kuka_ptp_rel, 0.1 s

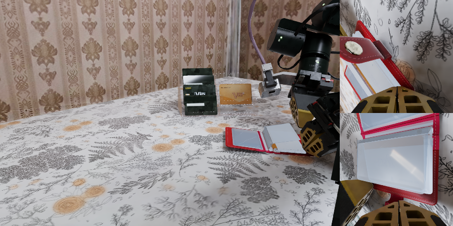R joints 39 99 52 -27 -32 15, 199 -32 40, -16 55 -82, 43 -71 -56, 0. L joints -77 95 38 -13 -34 35, 156 33 20, 61 -16 -78, -75 21 -63, 0. Camera -8 536 228, 69 -65 -30, -69 -73 0

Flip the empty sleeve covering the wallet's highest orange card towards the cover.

R: PTP_REL {A1 0.11, A2 0.64, A3 -0.09, A4 0.77, A5 0.03, A6 0.14}
L: PTP_REL {A1 -0.05, A2 0.19, A3 0.01, A4 0.14, A5 0.02, A6 -0.05}
